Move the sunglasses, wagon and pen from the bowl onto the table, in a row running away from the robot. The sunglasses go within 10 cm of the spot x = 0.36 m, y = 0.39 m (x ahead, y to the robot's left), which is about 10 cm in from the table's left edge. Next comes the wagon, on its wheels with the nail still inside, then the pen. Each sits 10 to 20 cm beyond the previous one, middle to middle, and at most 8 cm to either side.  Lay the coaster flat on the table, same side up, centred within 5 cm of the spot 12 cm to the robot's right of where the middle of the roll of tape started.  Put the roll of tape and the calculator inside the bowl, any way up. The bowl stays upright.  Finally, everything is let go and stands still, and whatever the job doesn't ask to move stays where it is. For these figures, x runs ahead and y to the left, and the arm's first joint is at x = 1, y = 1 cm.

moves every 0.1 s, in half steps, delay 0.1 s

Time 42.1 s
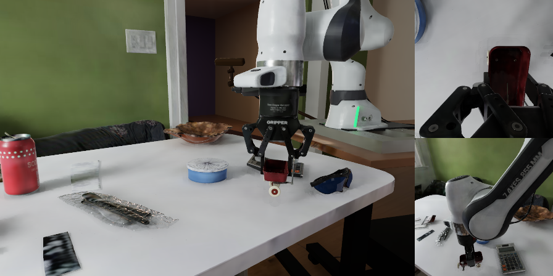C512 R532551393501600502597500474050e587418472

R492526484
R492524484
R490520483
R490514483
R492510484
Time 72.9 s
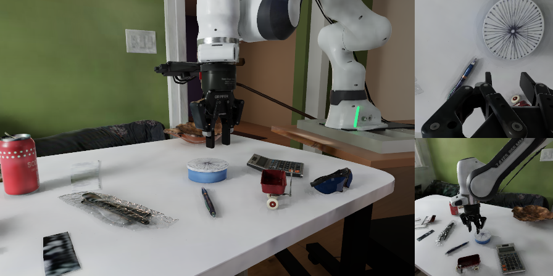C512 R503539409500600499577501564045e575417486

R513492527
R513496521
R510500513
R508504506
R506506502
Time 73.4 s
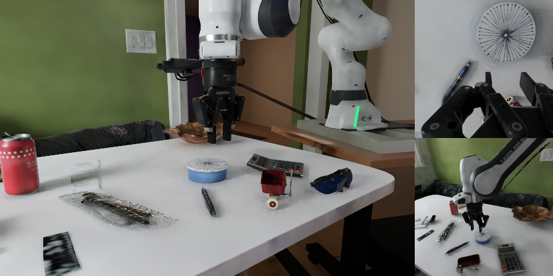C512 R504537412500600499576501565045e576414488

R504506502
R501506503
R501506503
R501506503
R502504501
R502504501
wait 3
R503518499489500489540
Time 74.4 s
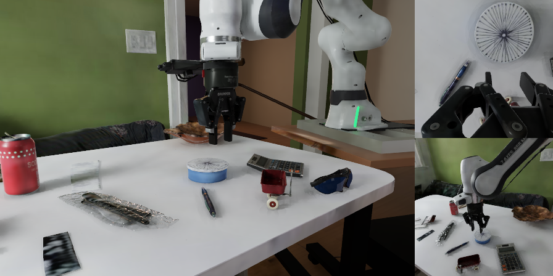C512 R505538412500600500575500566045e575414488

R506536500480500481540
R508554501468500472540
R506566500462502467529
R504570495467504469517
R502566490473504476500
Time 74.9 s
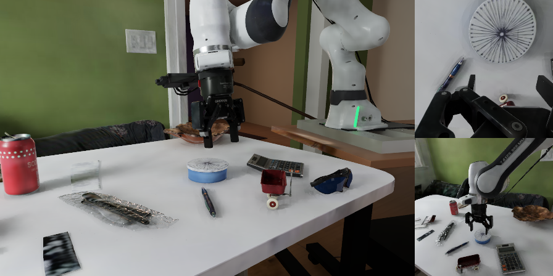C512 R506543415511599488574500567086e571416493

R504556480480504481500
R505538472486504488500
R501528470489504491500
R497522471492504494500
R494522474492504494500
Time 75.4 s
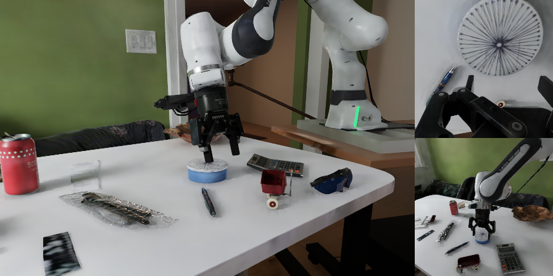C512 R507551416519596480574500567088e565421497

R492526477493504495500
R494528478494504493500
R492532477494504493500
R491526479493504495500
R490520478493504495500
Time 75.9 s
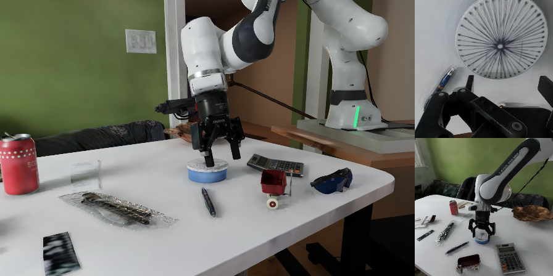C512 R508554415519596480574500567088e564423496

R491516479493504495500
R491512479495504496500
R491510479495504496500
R491510479495504496500
R491510479495504496500
R491510479495504496500
R492510482495504496500
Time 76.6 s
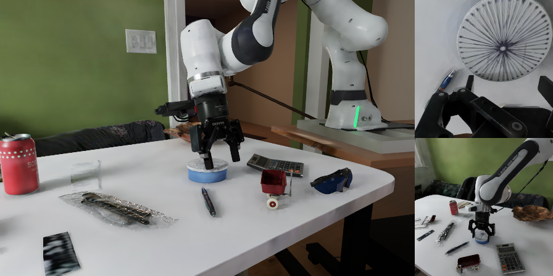C512 R507555415519596478575500567088e563424496

R497510486
R499508493
R502502496
hold
R503498499
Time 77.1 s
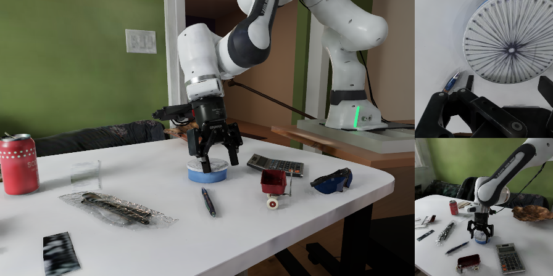C512 R506557413520595476576501566088e562426496

R503498499
R503498499
R503498499
R503498499
R504498500
R504498500
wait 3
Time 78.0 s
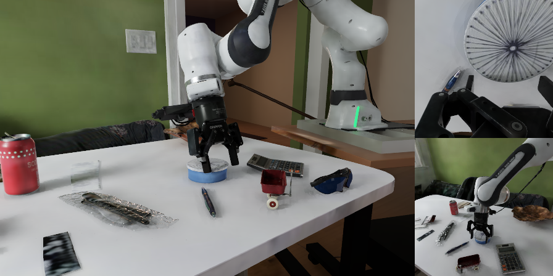C512 R506556412520595476576501566088e562426495

hold
R494500510
R486500518503502499500
R479500526503504499500
R475500529501506498500
R478500528
R484500522
R485500520500504500500
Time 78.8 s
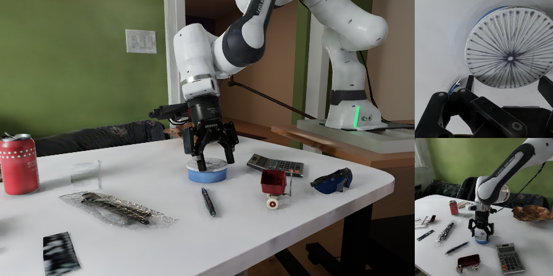C512 R503556415520595476577500564088e562426496

R488500519
R485500520
R484502522500504500500
R484502522
R488502519
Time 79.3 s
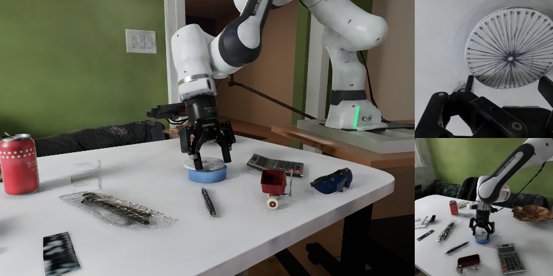C512 R501556417520595476578500563088e562426497

R492502514
R495502511
R496502509
R496502509
R499502508
R499502508
R499502508
R499502508
R499502508
R500502506
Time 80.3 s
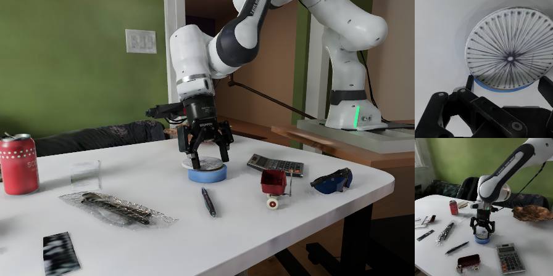C512 R500556419519595475578500562088e561426498

R500502504
hold
hold
hold
hold
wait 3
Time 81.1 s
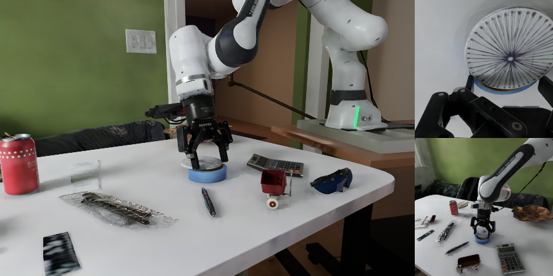C512 R500556420519595475579500562088e561426498

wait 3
R494498510500502500500
R483498519500506500500
R477500529500508500500
R472500536500508500500
R469504537500510500500
R471508538500510500500
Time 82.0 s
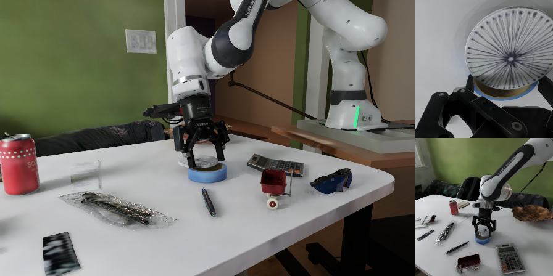C512 R497557423519595475580500560088e560427500

R478512538500508500500
R481514540500508500500
R488516545500508500500
R493516547499510502500
R497514549499510502500
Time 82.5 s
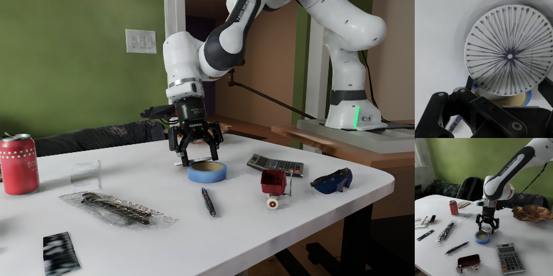C512 R494559431519595475583499556088e559427503

R498512551499510502500
R501506546499508502500
R498502540498508504500
R497496529500506504500
R497494523500506504500
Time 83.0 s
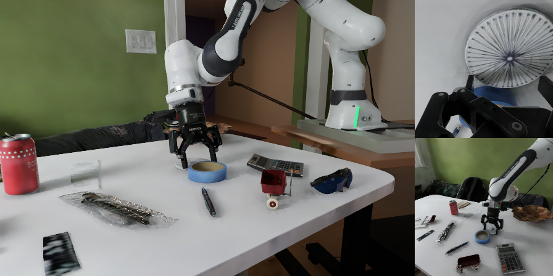C512 R493562439518595473585499552088e558427507

R500462515
R501434513
R515412500510498508500
R531398487516494513500
R553408472525490517500
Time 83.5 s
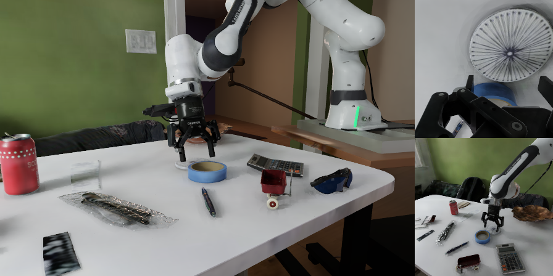C512 R492557439516595473585500552088e560423507

R561428469531490519500
R558450474533492520500
R543466485527494518500
R528474496522496516500
R516478502518498514500
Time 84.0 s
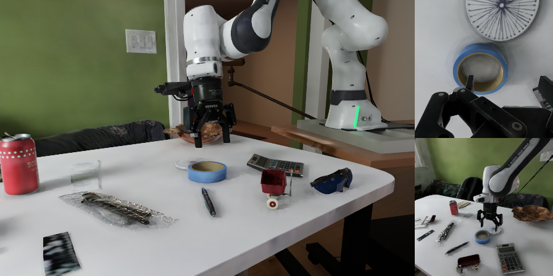C512 R501547431510599486581500559088e570413500

R508480506516500513500
R507480505516500513500
R508478501514502512500
R511478500514502512500
R511476500512502512500
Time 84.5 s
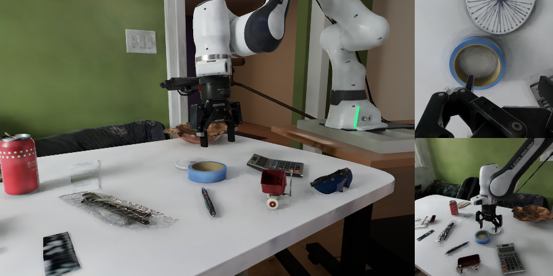C512 R504545429505600494579500562088e573411496

R509476504513502510500
R505478509510502508500
R500480511508502508500
R496482514508504508500
R496484514508504508500
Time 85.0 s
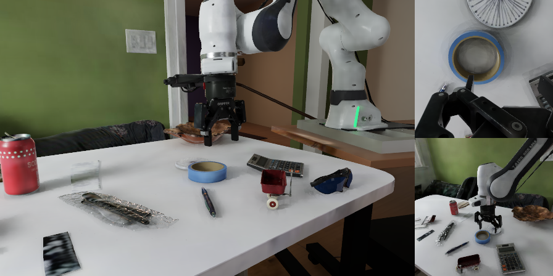C512 R506544428503600497578499563088e575410494

R497484512506504507500
R498484510506504507500
R498484510506504507500
R498484510506504507500
R498484510506504507500
R498484510506504507500
R501484509504504506500
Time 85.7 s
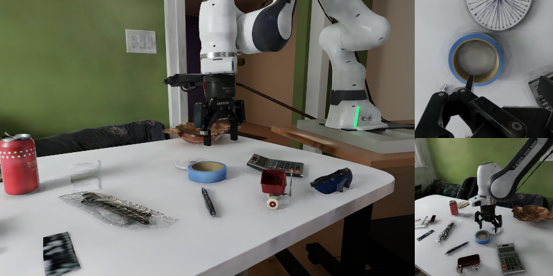C512 R506544428502600498578499563088e575410494

R502488505
R501494503
hold
hold
R497504501
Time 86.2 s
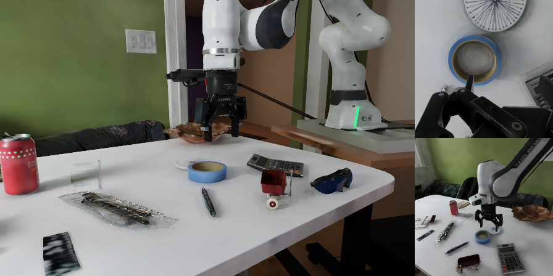C512 R506542429501600500579500562088e577408494

R497502501
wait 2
R496502498
R496502498
R497502497
R497502497
R496522498500500500460
R496542498500500500460
R494558498500500500460
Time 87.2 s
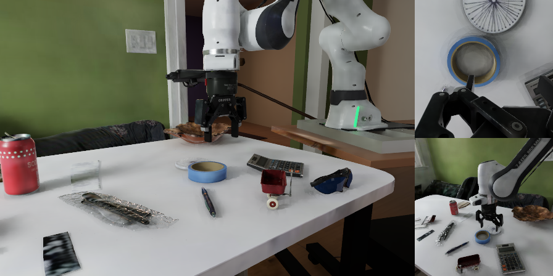C512 R506542430501600500579499562079e577409494

R492568494499500502474
R490568492497500501490
R489560489
R488548488
R486540488
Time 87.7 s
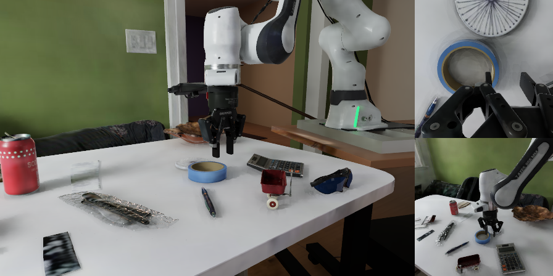C512 R507551431501600501579499562045e574412493

R484534487
R485532485
R485534485
R483536484
R483532484
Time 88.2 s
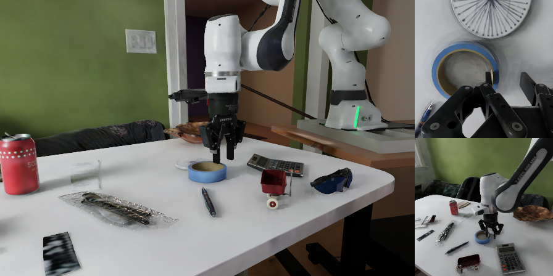C512 R507554432501600501579499562045e573414492

R483526484
R481520483
R481516483
R481516483
R481516483
R481516483
R481516483
R483516484
R483518484
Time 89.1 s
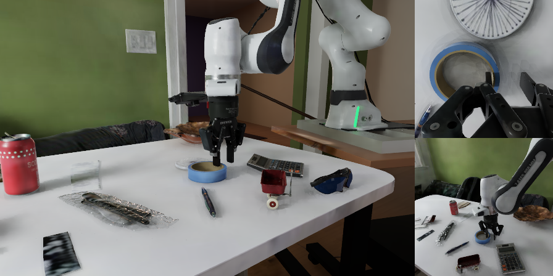C512 R507556431501600500579499562045e572415492

R485516485
R486514488
R488512488
R489510489
R489510491
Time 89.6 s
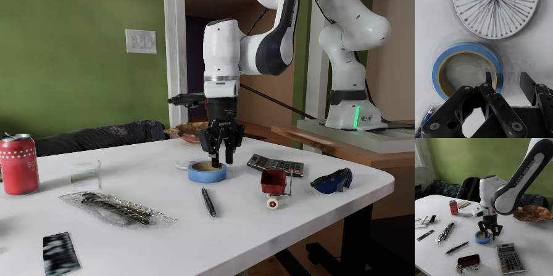C512 R507557431501600500579499562045e572416491

R490510492
R492510492
R492508492
R492508492
R493506495
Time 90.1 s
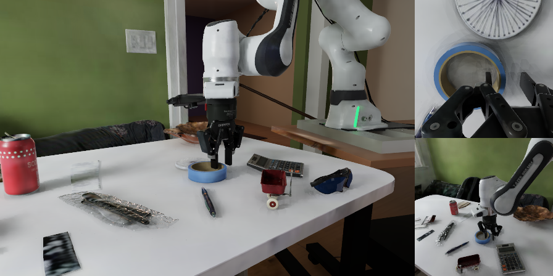C512 R506557430500600500579500562045e571417491

R495506496
R495504496
R495504496
R495504496
R495504496
R495504496
R497504497
hold
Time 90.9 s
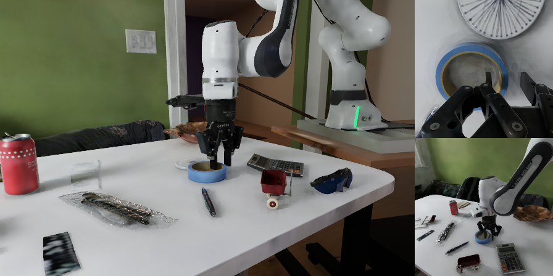C512 R505558430500600500579500562045e571417491

hold
hold
hold
hold
R500498500500500500460
R500498500500500500460
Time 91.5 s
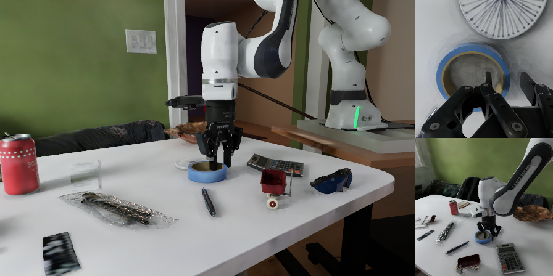C512 R505558429500600500579500562045e571418491

R500498500500500500460
R500498500500500500472
R501498503500500500488
R501500503500500500489
R501500503500500500489
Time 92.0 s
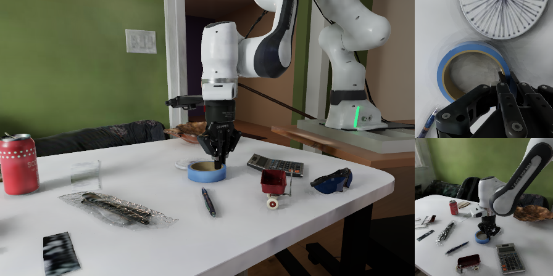C512 R505558429500600500579500562011e571417491

R501500503500500500489
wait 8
R502474501
R502448501
R502406501
R506368502
R511386505
R519416506
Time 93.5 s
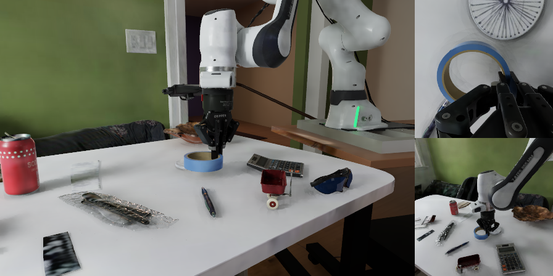C512 R503549429498600500579502562011e573414492

R525458508500500494490
R527486509499502493490
R525498508499502491490
R522496505499502493490
R518492503499502493490
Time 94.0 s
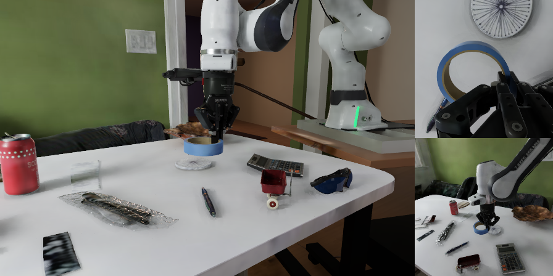C512 R503542429497600501578501562011e576409493

R517492501498502495490
R517492501498502495490
R517492501498502495490
R517492501498502495490
R515492500498502495490
R514490502498502495490
R512490503498502495490
R512490503
R510490502
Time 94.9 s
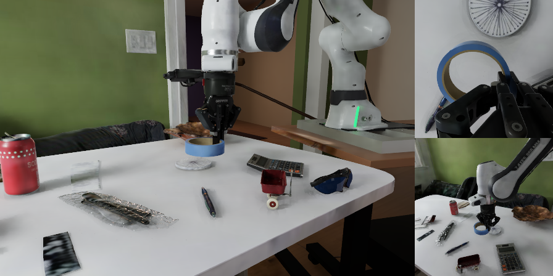C512 R504543429498600501578501562010e576409494

R511490500
R511490500
R511490500
R511490500
R510490502
R506492502
R505494504
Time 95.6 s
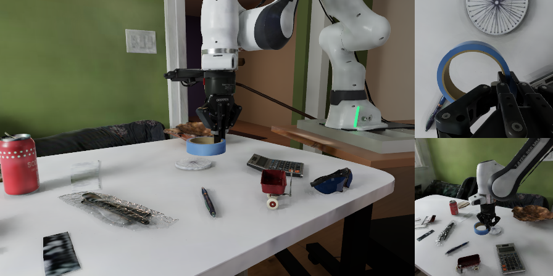C512 R505542429500600500579500561010e576409494

R503498503
hold
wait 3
R499490530496508498490
R496480557494518498490
R494480556496516498490
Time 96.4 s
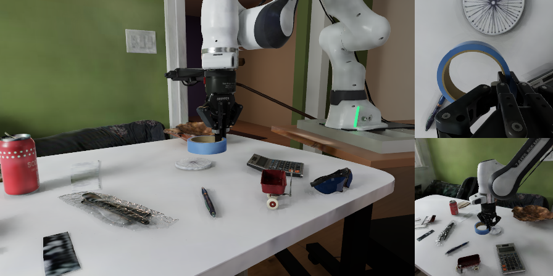C512 R505541431501600500581499559010e577408495

R492478570494520500490
R494480573493522501490
R494484582491528501490
R496488568493522501490
R494492571493524501490
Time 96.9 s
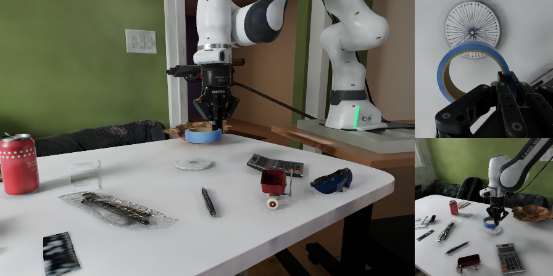C512 R504538445503600496589499545010e579403502

R493494575492524503490
R492496583492528503490
R492498570494522504490
R490496576495524502490
R489496578493526501490
